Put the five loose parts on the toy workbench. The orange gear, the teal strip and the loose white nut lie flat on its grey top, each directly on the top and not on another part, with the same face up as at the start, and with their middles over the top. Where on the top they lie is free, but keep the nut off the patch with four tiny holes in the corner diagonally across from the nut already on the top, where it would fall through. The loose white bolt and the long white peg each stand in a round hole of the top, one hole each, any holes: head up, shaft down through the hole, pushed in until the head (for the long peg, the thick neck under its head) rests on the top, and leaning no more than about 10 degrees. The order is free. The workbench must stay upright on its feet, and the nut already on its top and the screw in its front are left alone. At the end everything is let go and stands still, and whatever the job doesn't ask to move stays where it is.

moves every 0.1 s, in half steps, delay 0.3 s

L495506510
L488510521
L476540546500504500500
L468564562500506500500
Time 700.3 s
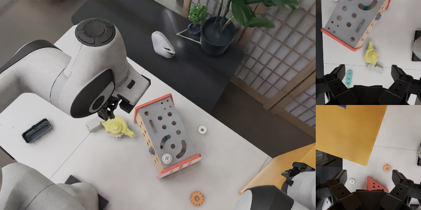C570 R572670255504600507448508415085e505598149 L473681316500600497446498416085e411594219

L462588574500506500500
L463592576502508499500
L463592576502508499485
L462594574503508501485
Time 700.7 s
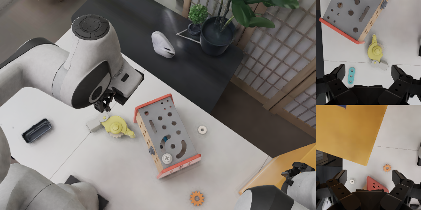C570 R572670255504600507448508415085e505598149 L467693327500600497443498418085e416590228

L463594576503508501476
L465594577502508499485
L465592577502508499480
L463592578502508499487
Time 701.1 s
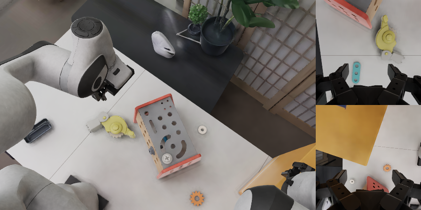C570 R572670255504600507448508415085e505598149 L460711340500600498439499421071e425587246

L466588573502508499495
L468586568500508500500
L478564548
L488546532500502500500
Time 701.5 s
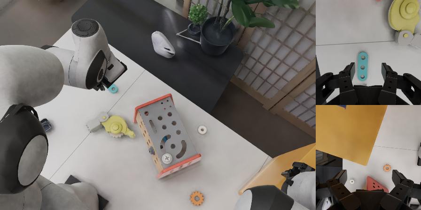C570 R572670255504600507448508415085e505598149 L451733357500600500433500426050e436591272

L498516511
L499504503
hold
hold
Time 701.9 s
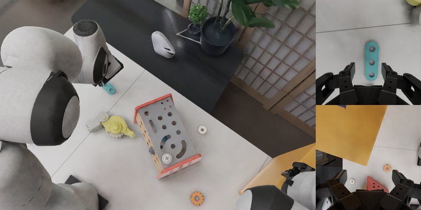C570 R572670255504600507448508415085e505598149 L448743364499600500431499427050e442596285

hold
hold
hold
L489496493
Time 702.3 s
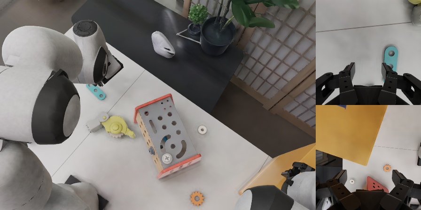C570 R572670255504600507448508415085e505598149 L448743364499600500431499427050e442596285

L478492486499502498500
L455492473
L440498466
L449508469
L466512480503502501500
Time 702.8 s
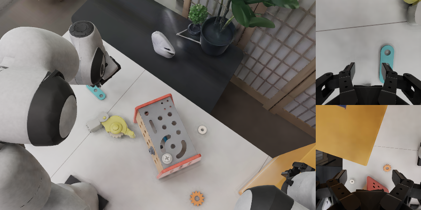C570 R572670255504600507448508415085e505598149 L443742362500600499431500428050e440595283

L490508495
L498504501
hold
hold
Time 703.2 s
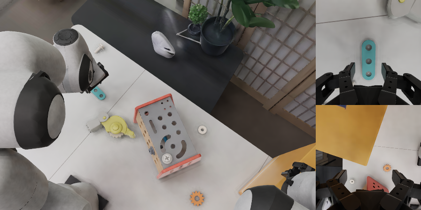C570 R572670255504600507448508415085e505598149 L436743356500600500430500428050e437594281

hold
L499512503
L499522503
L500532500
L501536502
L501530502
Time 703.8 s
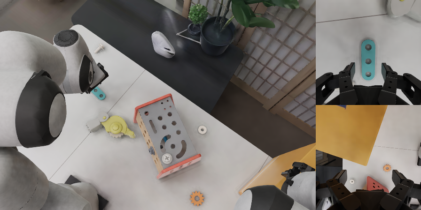C570 R572670255504600507448508415085e505598149 L435744357500600500430500428050e438595283

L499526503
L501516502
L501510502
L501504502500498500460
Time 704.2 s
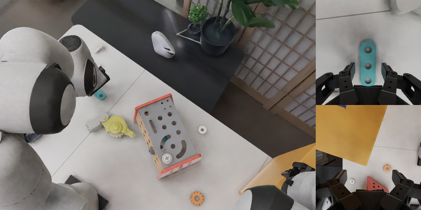C570 R572670255504600507448508415085e505598149 L435751357500600500430500428050e439598288

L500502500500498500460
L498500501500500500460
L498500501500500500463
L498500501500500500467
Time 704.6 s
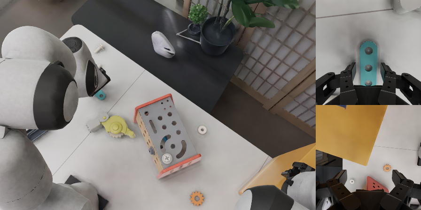C570 R572670255504600507448508415085e505598149 L436753357500600500431500428042e440599290

L500500500500500500467
L500500500500500500467
hold
L504482494
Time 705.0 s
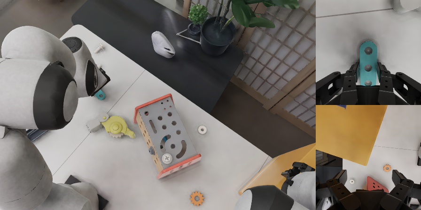C570 R572670255504600507448508415085e505598149 L435753357500600500431500428033e440599289

L511464488
L527428468500504500490
L537406454
L550398441500508500490
L553400440500510500490
L562410434498512501490
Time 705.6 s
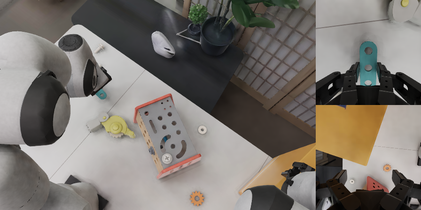C570 R572670255504600507448508415085e505598149 L441741352500600500430500429033e436593277

L568412434498512501490
L576420432500512500490
L579428433501512502490
L584440429501512502490
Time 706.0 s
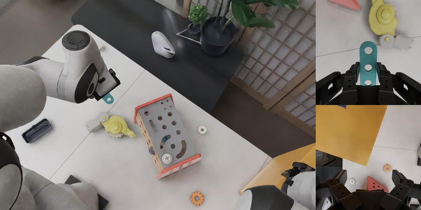C570 R572670255504600507448508415085e505598149 L454721340501600500423500436033e426587252

L591446431500512500490
L599458430499512498490
L599468432498512501490
L605480437498512501490
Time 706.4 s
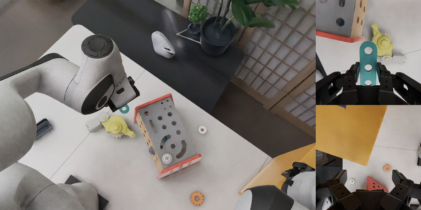C570 R572670255504600507448508415085e505598149 L469709328500600500418500443032e420588237

L608488438500512500490
L608502438500512500490
L610510439500510500490
L604516445500508500490
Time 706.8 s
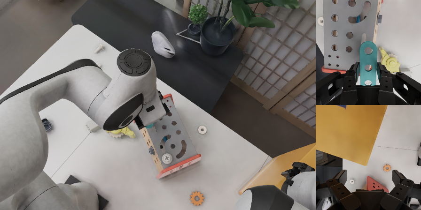C570 R572670255504600507448508415085e505598149 L494702312500600500412500452032e420588235

L598518447500508500490
L566520463
L541520478
L511512496
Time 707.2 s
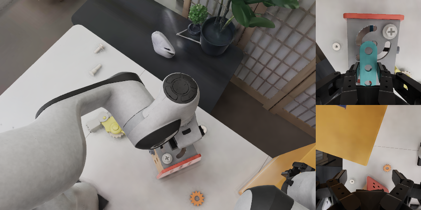C570 R572670255504600507448508415085e505598149 L514705301500600500409500459032e426587240

L504504499
hold
hold
hold
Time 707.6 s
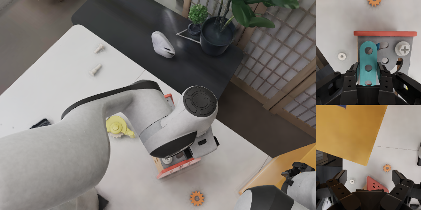C570 R572670255504600507448508415085e505598149 L521708296500600500408500460032e432586244

L499508498
L499518498
L502526499
L503528501
L503520501
L501512502
L501506502500502500514
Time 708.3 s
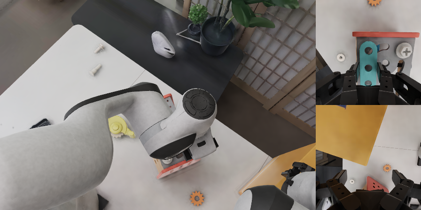C570 R572670255504600507448508415085e505598149 L521711296500600500409500459032e434586245

L501504502500502500512
L501504502500500500512
L501502502500500500506
hold
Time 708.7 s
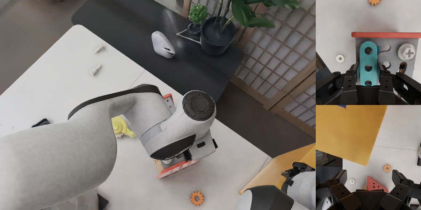C570 R572670255504600507448508415085e505598149 L521713296500600500408500460035e435586246

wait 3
L506484494
L512470485
L526458447
L537460416
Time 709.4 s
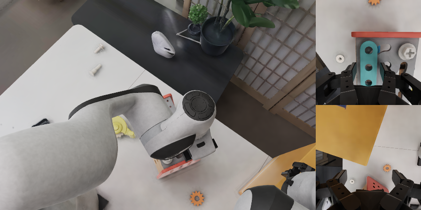C570 R572670255504600507448508415085e505598149 L522713296500600500408500460045e435586245

L538490390500500500505
L530516388500500500505
L518556399500498500512
L518576409500498500509
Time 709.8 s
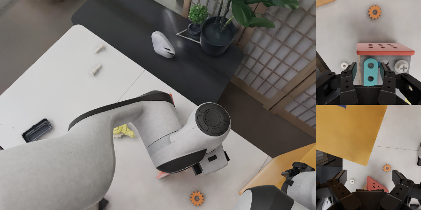C570 R572670255504600507448508415085e505598149 L528706284500600500408500461046e433586242

L517596425498500501514
L516600435500500500508
L514600449501498497506
L515598457
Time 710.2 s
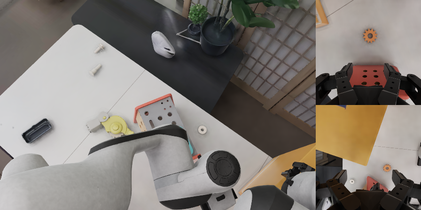C570 R572670255504600507448508415085e505598149 L532718263500600500408500461060e439587243

L511572475
L511550488
L506516500
hold
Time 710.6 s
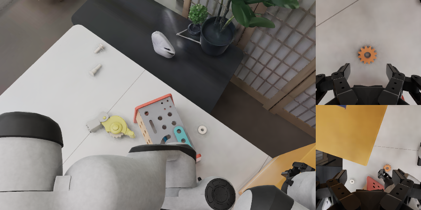C570 R572670255504600507448508415085e505598149 L534739252500600500408500460067e456591252

hold
hold
L500508500
L498520501
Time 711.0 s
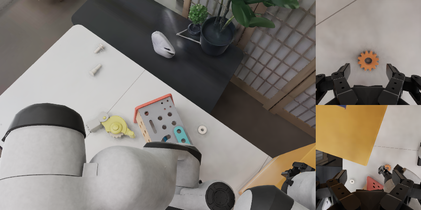C570 R572670255504600507448508415085e505598149 L536743251500600500408500460067e462593256

L500536500
L502542499
L504536501
L504528499
L502518499
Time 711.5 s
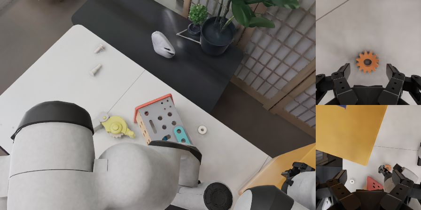C570 R572670255504600507448508415085e505598149 L535748251500600500408500460067e466595257

L502512499
L503506501500500500460
L503502501500500500460
L500502500500500500460
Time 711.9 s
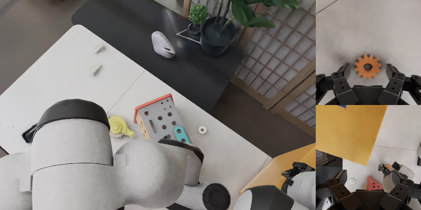C570 R572670255504600507448508415085e505598149 L535753251500600500408500460067e471598259

L499502498500500500460
L499502498501500502460
L499502498501500502460
L499502498498500501460
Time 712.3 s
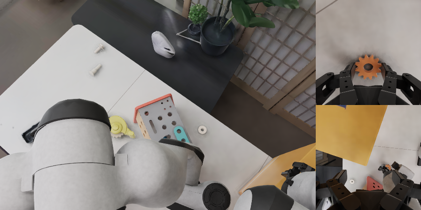C570 R572670255504600507448508415085e505598149 L536753252501600500408501460048e471598259

hold
hold
hold
hold
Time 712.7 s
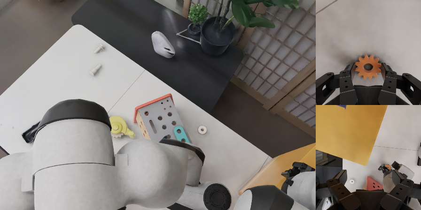C570 R572670255504600507448508415085e505598149 L536753251500600500408500460048e471598259

L498482501
L498462501
L495418510
L493388515
L483374525
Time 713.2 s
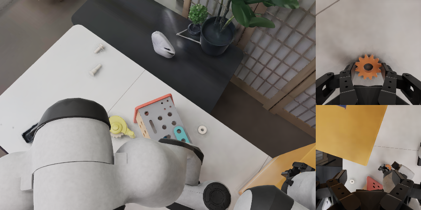C570 R572670255504600507448508415085e505598149 L536752251500600499408500460048e469597258

L481376530
L472384543
L466390554
L452408569
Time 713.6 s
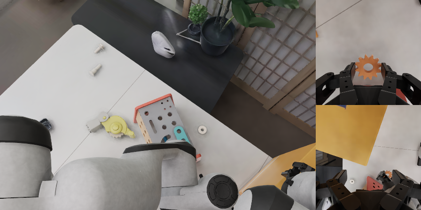C570 R572670255504600507448508415085e505598149 L534726256501600500408501460048e446589246

L444420578
L434450590
L429468596
L427492601
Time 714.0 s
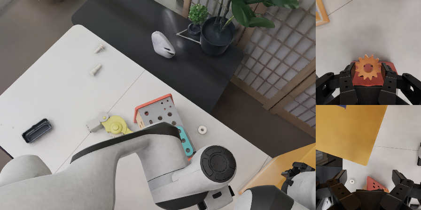C570 R572670255504600507448508415085e505598149 L527708269500600500409500460048e429587236

L429502602
L431510602
L434514603
L441516600
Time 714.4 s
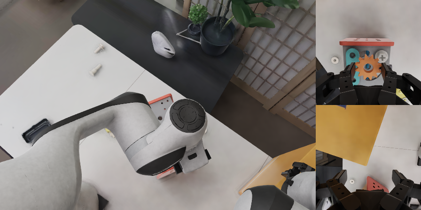C570 R572670255504600507448508415085e505598149 L511703292500600499409500459048e422588234

L449514598
L468512568
L483512542
L496506514
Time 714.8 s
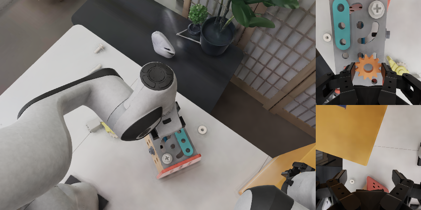C570 R572670255504600507448508415085e505598149 L499706311500600500409500459048e424587237

L499500504
L500496500
L501496497
L499496498
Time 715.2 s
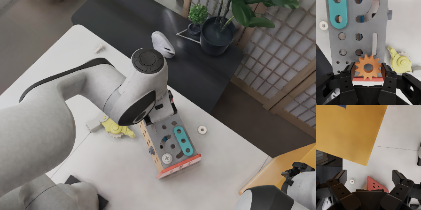C570 R572670255504600507448508415085e505598149 L495709319500600499409500460048e427587242

L499496498
hold
hold
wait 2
L500508500
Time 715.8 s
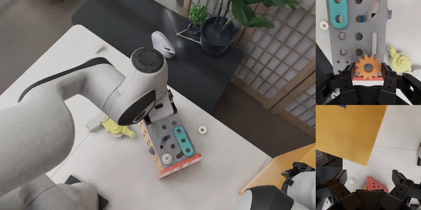C570 R572670255504600507448508415085e505598149 L495708319500600500408500460048e427587242

L498516501
L498524501
L501528502
L501520504
L501514504
L501506502502500499514
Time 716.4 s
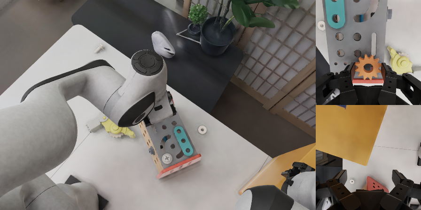C570 R572670255504600507448508415085e505598149 L495711319500600499408500460048e428586243

L501504502502500499514
L500502500500500500514
L500500500501500502508
hold
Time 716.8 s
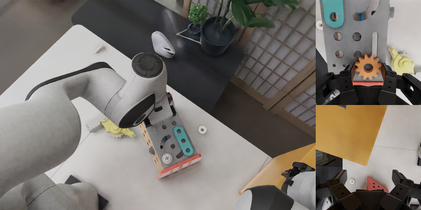C570 R572670255504600507448508415085e505598149 L495713319500600500408500460051e429586244

hold
hold
hold
hold
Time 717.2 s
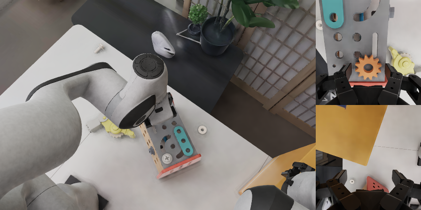C570 R572670255504600507448508415085e505598149 L495713319500600500408500460062e429586244

hold
L495484510
L491468518
L468466553502486499500
L449478579503474501500
L436506602506458504500
L442520609506444506500
